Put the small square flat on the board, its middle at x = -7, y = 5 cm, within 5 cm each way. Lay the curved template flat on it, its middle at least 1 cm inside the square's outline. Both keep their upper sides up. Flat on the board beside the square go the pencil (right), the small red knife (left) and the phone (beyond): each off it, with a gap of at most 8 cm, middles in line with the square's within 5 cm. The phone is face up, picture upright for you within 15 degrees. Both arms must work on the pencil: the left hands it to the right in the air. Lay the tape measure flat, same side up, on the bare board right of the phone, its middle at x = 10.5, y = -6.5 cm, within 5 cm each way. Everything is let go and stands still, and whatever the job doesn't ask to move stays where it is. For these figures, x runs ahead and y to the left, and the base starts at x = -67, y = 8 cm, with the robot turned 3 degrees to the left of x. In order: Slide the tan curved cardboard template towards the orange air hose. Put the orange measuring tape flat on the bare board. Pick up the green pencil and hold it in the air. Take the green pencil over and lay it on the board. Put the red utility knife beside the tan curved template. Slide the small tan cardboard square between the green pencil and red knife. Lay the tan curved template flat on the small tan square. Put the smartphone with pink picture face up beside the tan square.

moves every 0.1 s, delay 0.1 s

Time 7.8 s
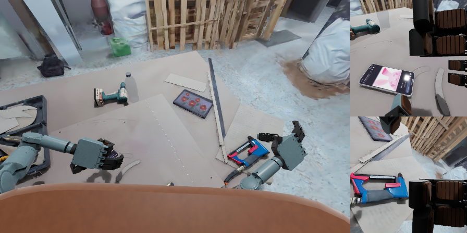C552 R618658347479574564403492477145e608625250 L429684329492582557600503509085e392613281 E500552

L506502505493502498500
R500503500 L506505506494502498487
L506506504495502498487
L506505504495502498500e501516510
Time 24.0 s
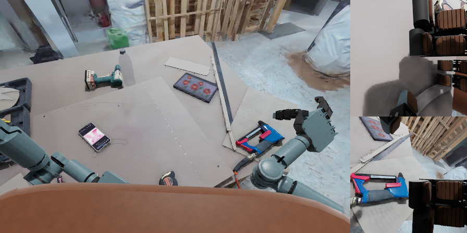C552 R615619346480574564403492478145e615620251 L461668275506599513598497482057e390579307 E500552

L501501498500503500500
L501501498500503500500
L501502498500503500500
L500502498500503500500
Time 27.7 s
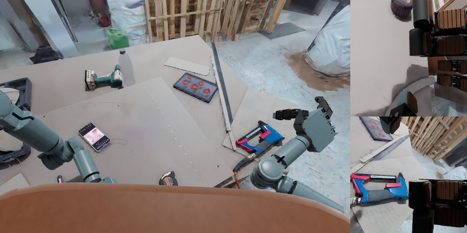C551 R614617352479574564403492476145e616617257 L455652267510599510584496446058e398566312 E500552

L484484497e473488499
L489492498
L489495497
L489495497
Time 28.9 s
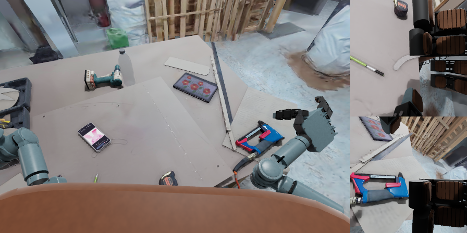C551 R614617352479574564403492476145e616617257 L428630259509599510583498445027e366549304 E500552

L498496501
hold
hold
L500500500
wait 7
R493501502499497499500e500501501
R472501509498490497500e499500504
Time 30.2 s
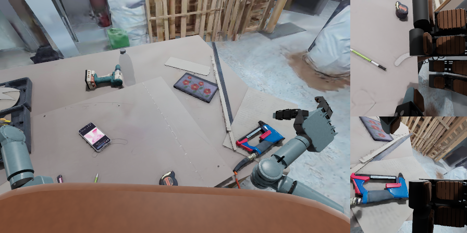C551 R613617352478575563403493475145e616617257 L427628259510599511584497446027e359547300 E500552

R444501515496480495500e497498509
R418503514494472491500e496497512
R397506506493465487500e494496515
R384511493493460484500e495495516
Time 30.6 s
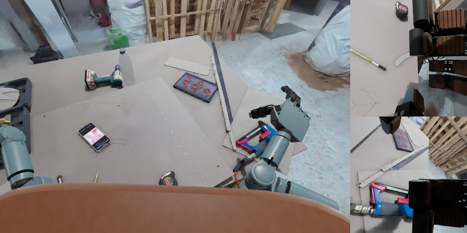C551 R579618358467584543421501438144e614615262 L427628259510599511584497446027e359547300 E500552

R376518474493456481500e493494518
R379526454494455478500e493494518
R391535436495455478500e492494516
R409540424497456477500e493494515
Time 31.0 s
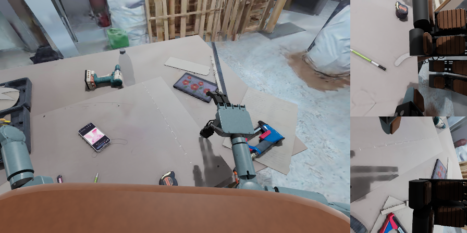C551 R526629341477597513481508402144e612613269 L427628259510599511584497446027e359547300 E500552

R430543418498459478500e494495514
R450543420499464480500e494495512
R470537431499471484500e495497509
R483529446499478488500e497498506
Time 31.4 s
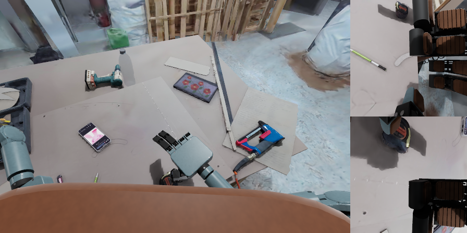C551 R501647307504600504537503407144e609610274 L427628259510599511584497446027e359547300 E500552

R492518469500487494500e498499504
R498507490500496498500e500500502
R501502499
hold
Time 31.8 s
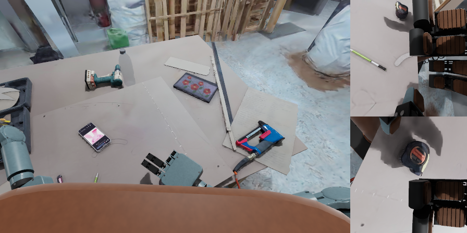C551 R499651299510599505548500412144e609610275 L427628259510599511584497446027e359547300 E500552

hold
hold
R501506501500500500464
R503512503500500501464
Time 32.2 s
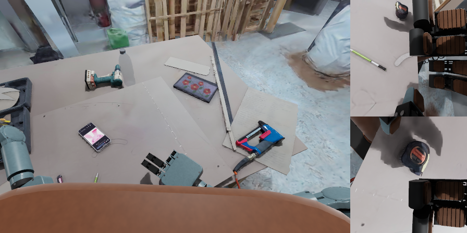C551 R499651300509600505548500412113e609610275 L427628259510599511584497446027e359547300 E500552

R505514504
R504511503
R502512502
R501514501
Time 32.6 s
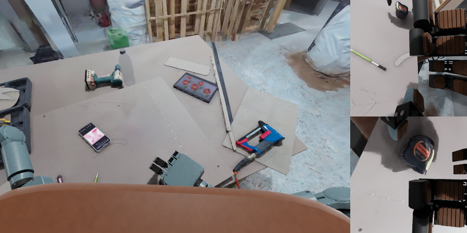C551 R501656301508600505547501412105e609610275 L427628259510599511584497446027e359547300 E500552

R501515501
R500515500
R501515500
R500509500
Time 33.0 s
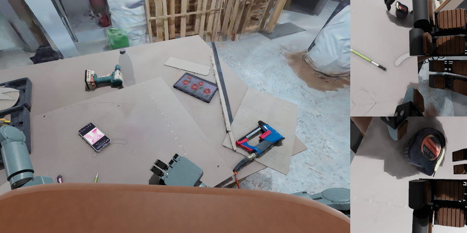C551 R501662301508600505547500412105e609610275 L427628259510599511584497446027e359547300 E500552

R500503500500500499460
R500501500500500500460
R500501500500500500477
R500501500500500500481
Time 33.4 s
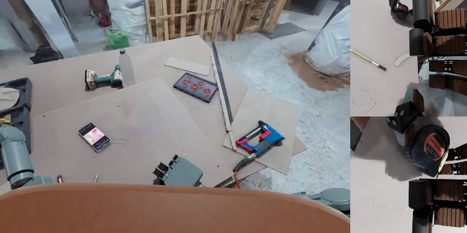C551 R501663301509599505547500412059e608610275 L427628259510599511584497446027e359547300 E500552

hold
hold
hold
R500494500500500500507
R500487500
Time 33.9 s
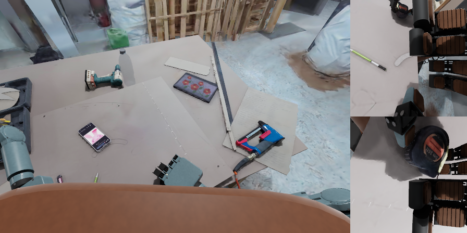C551 R501662301509599505548500412059e608610275 L427628259510599511584497446028e359547300 E500552

R496479511
R491472521
R494482514
R498496503
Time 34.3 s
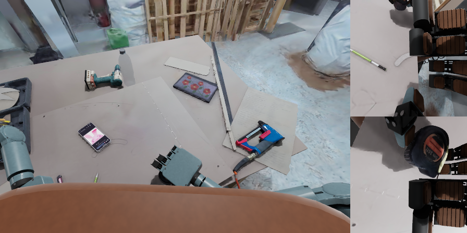C551 R499652307509599505547501412058e609608278 L427628259510599511584497446028e359547300 E500552

hold
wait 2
R498501502e499500501
R494502508501499501500e495500503
R488503515e489499505
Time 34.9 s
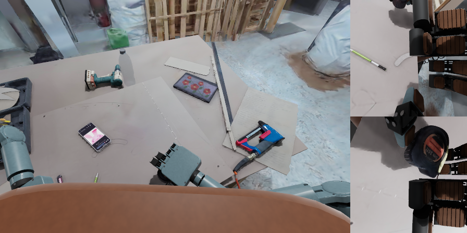C551 R498653307508600505548500412058e607607279 L427628259510599511584497446028e359547300 E500552

R484504523503500501500e483498507
R481505530503500502500e479496508
R479505534503500501500e476495509
R481505539e474493509
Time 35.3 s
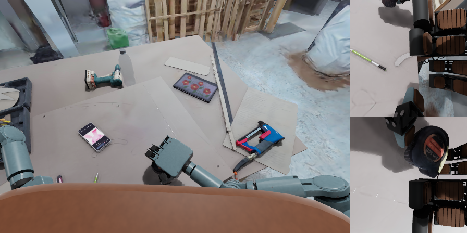C551 R490655320505600508548504412058e599605282 L427628259510599511584497446028e359547300 E500552

R483504541e474492508
R487504542501502498500e473491507
R489503540500504498500e473491506
R492501538499504498500e475491505
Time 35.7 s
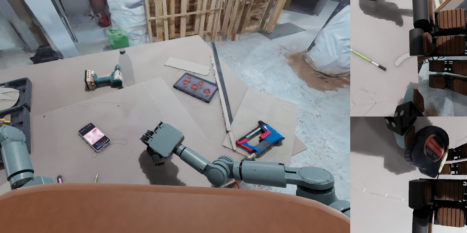C551 R484657337507600507546503411058e589601286 L427628259510599511584497446028e359547300 E500552

R497501535499504498500e479491504
R499500529499504499500e483493502
R500500521499503499500e487495501
R500500512e492497501
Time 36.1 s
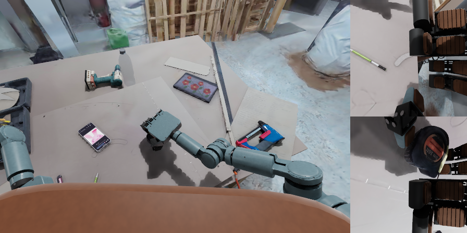C551 R484656350509600504541500409058e581598287 L427628259510599511584497446028e359547300 E500552

R500501505e497500500
R500501501
hold
hold
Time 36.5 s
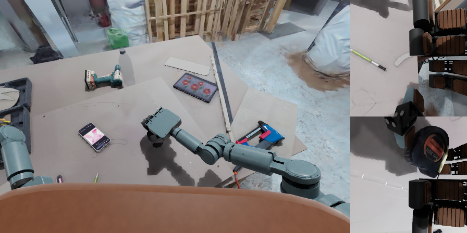C551 R484656351509600504541500409058e579597287 L427628259510599511584497446028e359547300 E500552

hold
R500507500500501499500
R501513500
R501515500
R500512500
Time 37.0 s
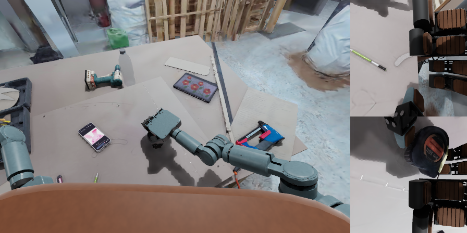C551 R484660351509600503539499408058e577597286 L427628259510599511584497446028e359547300 E500552

R500508500
R500507500
R500504500500501500540
R500502500500501500540
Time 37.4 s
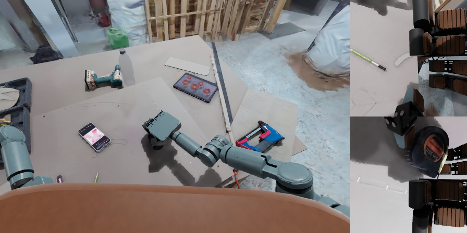C551 R484663351510599504539500408068e575598285 L427628259510599511584497446028e359547300 E500552

R499501499499500500521
R500501500500500500507
hold
hold
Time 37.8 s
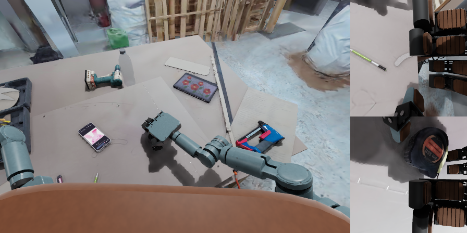C551 R484663351510599504539500408089e576598285 L427628259510599511584497446028e359547300 E500552

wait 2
R500485500500500500505
R500469500500500500505
R499467499
R500471500
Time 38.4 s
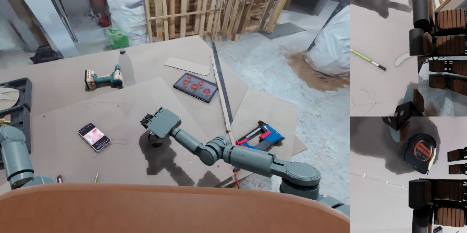C551 R484652351511599505539500408093e581599286 L427628259510599511584497446028e359547300 E500552

R499471500499500501460
R499472498499500501460
R499485498498500502482
R498498498498500502487
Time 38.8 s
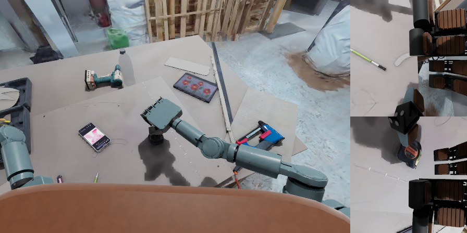C551 R484641351509600503539500408044e585600286 L427628259510599511584497446028e359547300 E500552

hold
hold
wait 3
L500503502499499500500e501503501
L501509509498496500500e502508502
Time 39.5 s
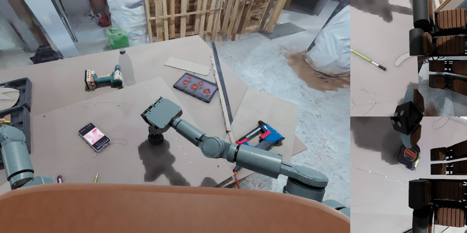C551 R484641351509600503539499408036e585601286 L428628259510599510584497446028e359548300 E500552

L501516518497492499500e503515503
L501523526496489499500e504522504
L501528533496486499500e506527504
L500532539497484497500e506531503
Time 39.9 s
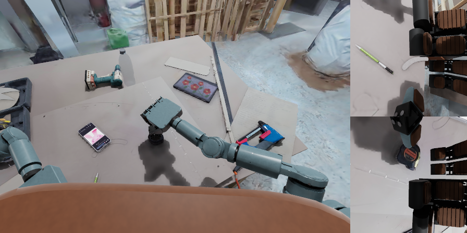C551 R484641351509600503539499408036e585601286 L429637271511599507592493461028e361556301 E500552

L499533542499483496500e507534501
L498533544501482496500e507533499
L495532544503483496500e507532497
L493527539505485496500e506529496
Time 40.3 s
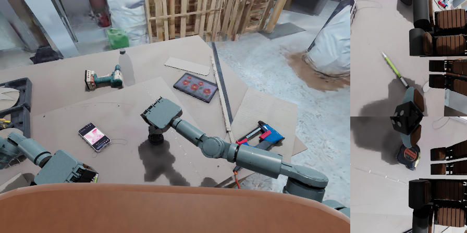C551 R484641351509600503539499408036e585601286 L428650291515598512598486487028e364568301 E500552

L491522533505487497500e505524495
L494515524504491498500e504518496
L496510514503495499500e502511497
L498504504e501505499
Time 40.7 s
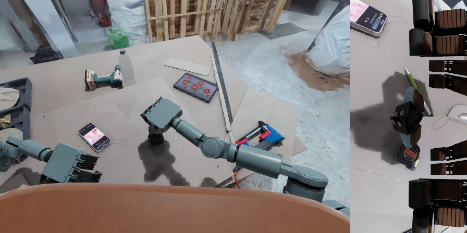C551 R484641351509600503539499408036e585601286 L426656302517596520599483500028e365576300 E500552

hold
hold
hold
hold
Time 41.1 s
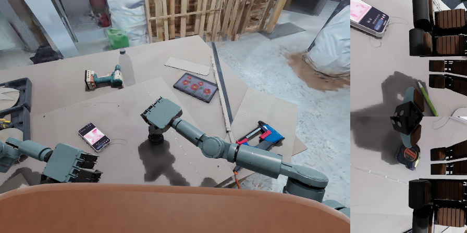C551 R484641351509600503539499408036e585601286 L426657302517596521598482501028e366577299 E500552

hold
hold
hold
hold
